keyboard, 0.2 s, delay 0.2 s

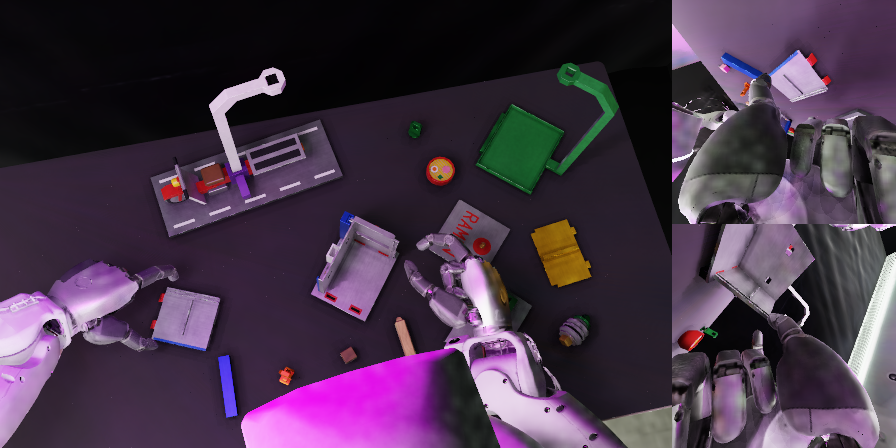R 119 957 248, -79 32 52, -55 -1 -83, 23, tips -48 -78 199, -45 -107 198, -28 -77 98, -6 -78 91, 12 -85 82. L -275 997 171, 37 93 -7, 20 0 98, 91, tips -60 46 197, -62 154 197, -26 79 99, -6 81 93, 13 87 83. Camera 1059, 0 96 30, 100 0 0

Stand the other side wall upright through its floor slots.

R> z3 L> d8 f21 s1 z2
